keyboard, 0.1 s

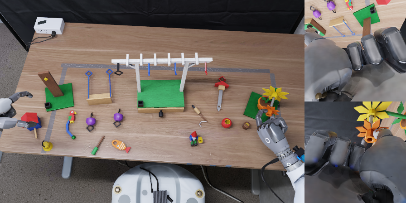R 461 970 415, 36 15 92, 77 50 -39, 20, tips -44 -151 233, -42 -179 234, -20 -146 137, 1 -146 132, 19 -154 122. L -427 853 367, 51 85 13, -32 5 95, 96, tips -48 118 233, -51 231 232, -8 146 136, 12 148 131, 31 153 121. Camera 1133, 0 90 43, 100 0 0

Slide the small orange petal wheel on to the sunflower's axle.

R> d1 w2 q1 x20
